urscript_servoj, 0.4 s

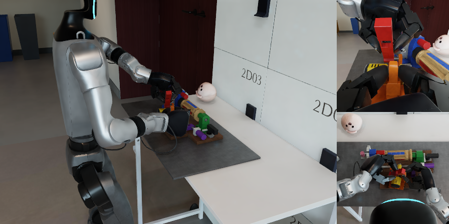R joints -8 -26 37 -2 27 8 -23, 287 -3 83, 16 99 -4, 99 -16 1, 11, tips -14 77 124, -14 97 123, -50 44 59. L joints -50 57 -75 -16 -40 21 30, 285 33 108, -15 -78 -61, 96 -26 9, 17, tips 8 71 122, 10 95 128, 46 41 54. Camera -90 -920 514, 34 85 -40, 93 -37 1
servoj([-0.1381, -0.4602, 0.6502, -0.0311, 0.4693, 0.1394, -0.4097]) # right
rq_move(226) # right
set_thumb([-0.014, 0.077, 0.124]) # right
set_index([-0.014, 0.097, 0.123]) # right
set_middle([-0.050, 0.044, 0.059]) # right
servoj([-0.8720, 0.9938, -1.3163, -0.2863, -0.6961, 0.3627, 0.5223]) # left
rq_move(209) # left
set_thumb([0.008, 0.071, 0.122]) # left
set_index([0.010, 0.095, 0.128]) # left
set_middle([0.046, 0.041, 0.054]) # left

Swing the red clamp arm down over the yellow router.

servoj([-0.1381, -0.4602, 0.6502, -0.0311, 0.4693, 0.1403, -0.4125]) # right
rq_move(255) # right
set_middle([-0.050, 0.044, 0.058]) # right
servoj([-0.8663, 0.9683, -1.3047, -0.2283, -0.6980, 0.3250, 0.5020]) # left
rq_move(255) # left
set_index([0.010, 0.096, 0.128]) # left
